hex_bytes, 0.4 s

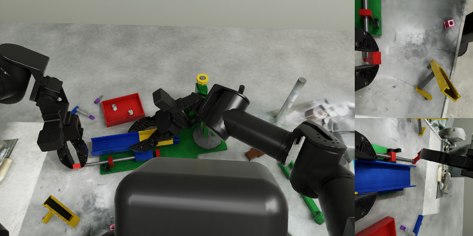R -142 772 471, -85 51 -15, -17 1 99, 54. L -298 755 384, 5 95 -29, -98 0 -18, 22. Camera 833, 0 81 59, 100 0 0

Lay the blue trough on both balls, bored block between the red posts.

8008008008008008009948017797FC800800800E80
